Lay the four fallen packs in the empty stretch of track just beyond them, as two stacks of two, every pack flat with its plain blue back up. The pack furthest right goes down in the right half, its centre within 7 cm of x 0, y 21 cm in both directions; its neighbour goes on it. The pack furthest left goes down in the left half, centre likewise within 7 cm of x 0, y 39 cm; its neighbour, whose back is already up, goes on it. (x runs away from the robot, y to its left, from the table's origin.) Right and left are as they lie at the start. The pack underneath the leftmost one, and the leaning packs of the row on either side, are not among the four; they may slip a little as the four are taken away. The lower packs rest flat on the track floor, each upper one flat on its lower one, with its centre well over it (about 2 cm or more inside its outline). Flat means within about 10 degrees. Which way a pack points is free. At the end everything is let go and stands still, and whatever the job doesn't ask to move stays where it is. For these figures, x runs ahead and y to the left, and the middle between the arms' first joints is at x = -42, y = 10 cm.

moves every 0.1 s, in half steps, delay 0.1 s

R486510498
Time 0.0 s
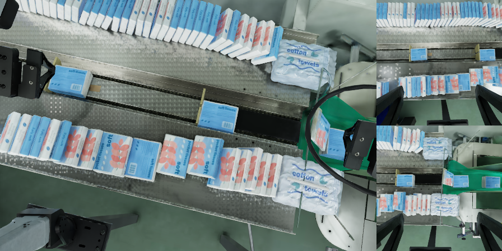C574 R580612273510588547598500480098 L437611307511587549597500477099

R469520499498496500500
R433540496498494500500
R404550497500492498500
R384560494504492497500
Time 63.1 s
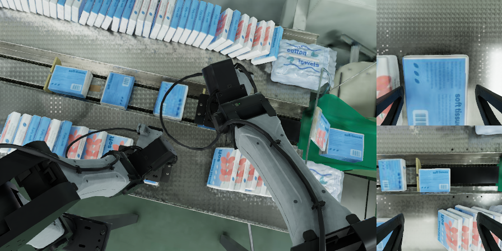C574 R530671302507595532597500477097 L477709283507595532597501477098

L497512496502500500472
L495508495500500500472
L491506491500500502485
L491506491500500502493
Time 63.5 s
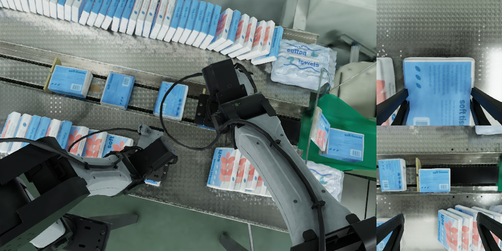C574 R530671302508595532597500477097 L478710284508594533597500477078

L489506492498500502493
L488506490498500502493
L488500490
L488492490
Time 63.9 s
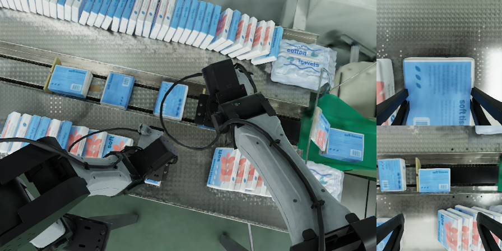C574 R531671302508595532597500477097 L478710284509594534597499477078

L488472490
L489452492
L494438511
L494434529
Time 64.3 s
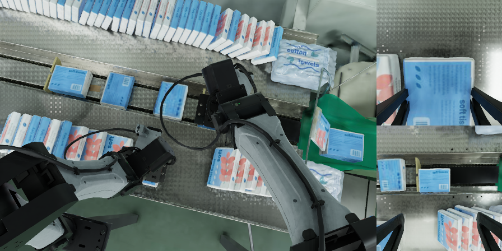C574 R531671302508595532597500477097 L476706283508594533597500477078

L489452571
L486464603
L484478632
L486490644498510502490
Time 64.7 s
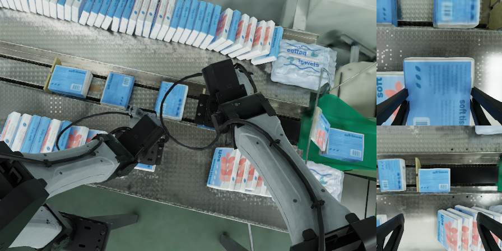C574 R531671302508595532597500477097 L473700298506594534598500483078

L476496643498514502490
L467496641498514500504
L445494630498514498500
L428496622498514498490
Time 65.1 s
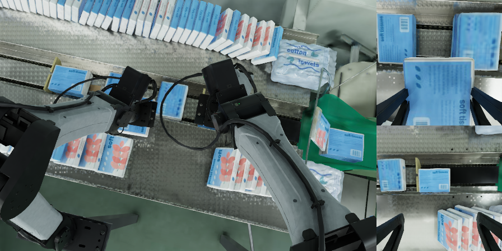C574 R531671302508595532597500477097 L467701319505594533599501483078

L418500608498514498490
L418506598498514498504
L440520572500514498500
L464532552500514498500
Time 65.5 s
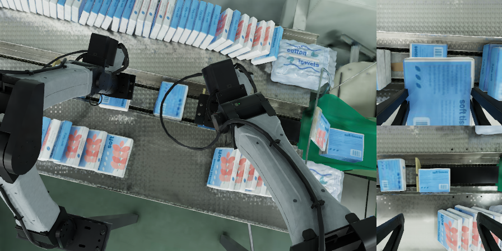C574 R531671302508595532597500477097 L452702337504594532599502483078

L490532528500514498490
L505526521503510495490
L512504524507508495504
L512492526509506495500
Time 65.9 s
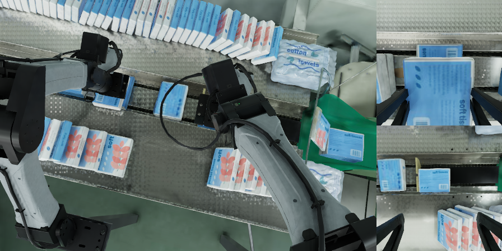C574 R531671302508595532597500477097 L448710339505596529598502479078

L512490522507504495490
L509490519505504495490
L509490519505502495504
L509490517505502495500
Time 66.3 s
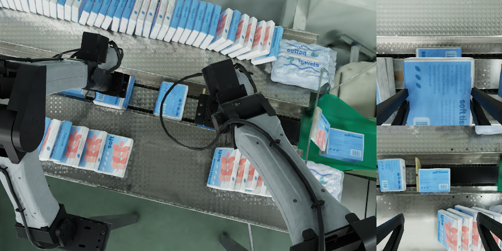C574 R531671302508595532597500477097 L448709340506595530598501478078

L507492517504502497490
L504494514
L503496508502500500504
hold
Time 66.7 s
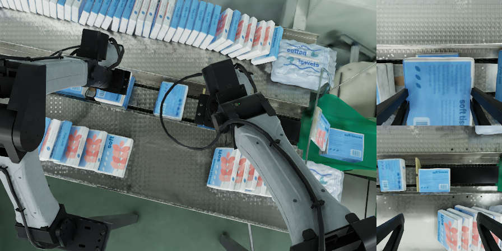C574 R531671302508595532597500477097 L449708343507594532597501477078

L499502496
L499502496498500500490
L499502496
L499502496498500500504
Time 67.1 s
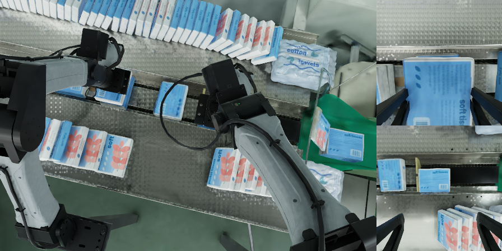C574 R531671302508595532597500477097 L449708343507594532597501477078

L499502496
L499502496
L499502496498500500490
hold
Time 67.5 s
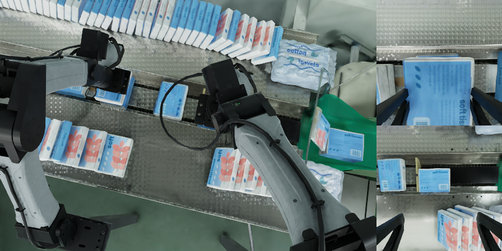C574 R531671302508595532597500477097 L449708343507594532597501477078

L499502496500500500504
hold
hold
L498506502500500500490
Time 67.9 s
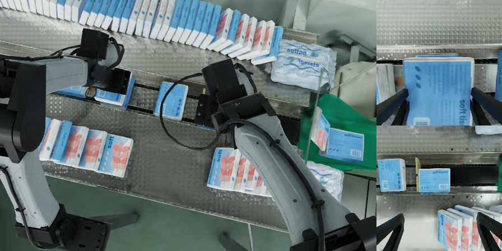C574 R531671302508595532597500477097 L449708343507594532597500477078

L497510509502498502490
L496528511502498502504
L497538517
L497542517506498501500
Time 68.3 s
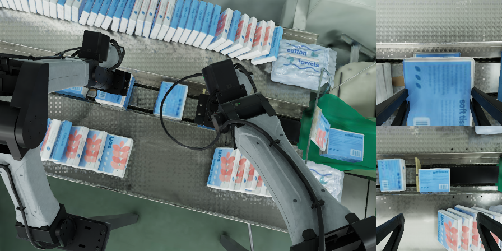C574 R531671302508595532597500477097 L449711342507595530597500477078

L497538517506498501490
L497522519508498501490
L497512517508498501504
L496508513506498501522
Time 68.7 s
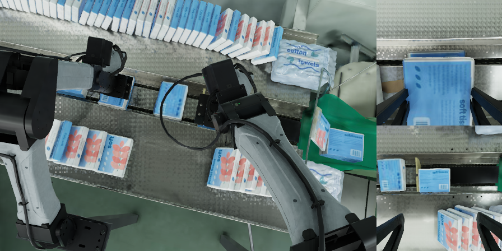C574 R531671302508595532597500477097 L449717343507595531597500477078

L495508509504498501522
L495506505502498502514
L495502505
L495500507
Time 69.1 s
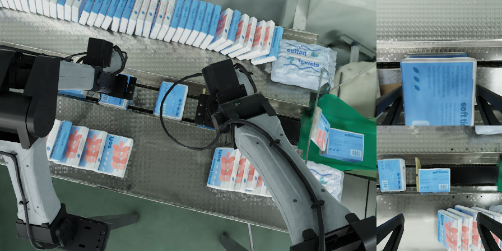C574 R531671302508595532597500477097 L449718343507595531597500477098

L495500507
L497490507
L499480504
L498452502
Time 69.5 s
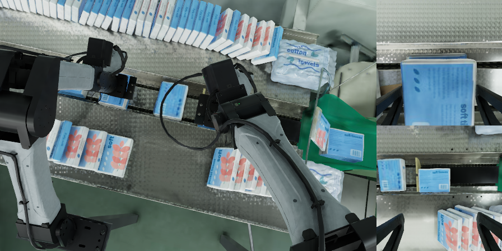C574 R531671302508595532597500477097 L449718343507594532597500477098

L498424502
L489388496
L481360495508500499500
L462346474506500499500
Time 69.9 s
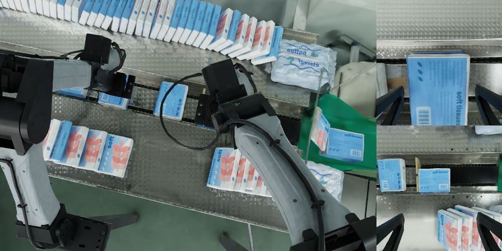C574 R531671302508595532597500477097 L449711342507595531597500477098

L445352444
L439368420
L444378414492504501500
L460406425492506499500
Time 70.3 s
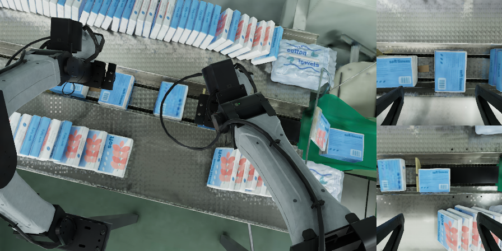C574 R531671302508595532597500477097 L438685337505593537598502480098

L474432435492506499500
L490466451490506498500
L500486464491506497500
L504490475493506497500
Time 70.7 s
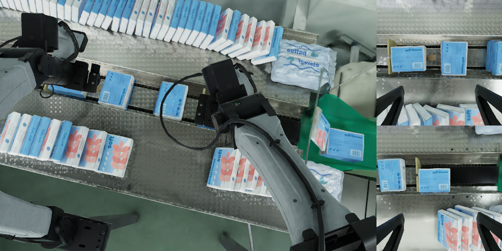C574 R531671302508595532597500477097 L435678332505594535598502480098

L505488483
L504486487
L504486489
L503484491
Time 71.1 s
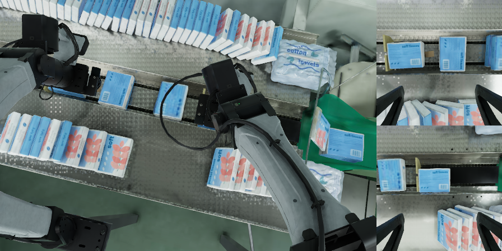C574 R531671302508595532597500477097 L435678330506595532598501478098

L501486496
L501494496
hold
L500504498
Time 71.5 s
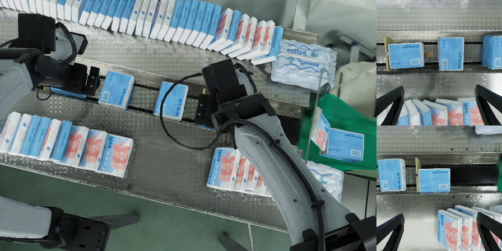C574 R531671302508595532597500477097 L435676330507594533597500477098

hold
hold
hold
hold
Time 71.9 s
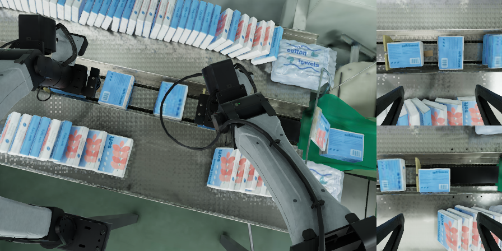C574 R531671302508595532597500477097 L435676329507594533597500477098

hold
hold
hold
hold
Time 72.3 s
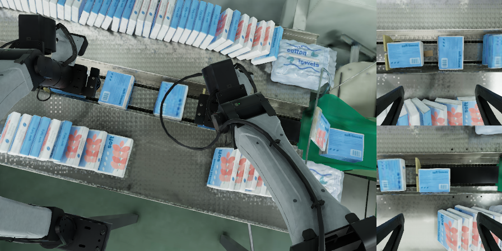C574 R531671302508595532597500477097 L435676329507594533597500477098

hold
hold
hold
hold
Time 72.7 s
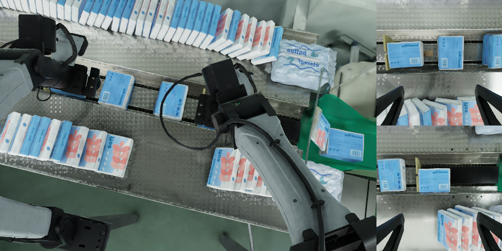C574 R531671302508595532597500477097 L435676329507594533597500477098

done
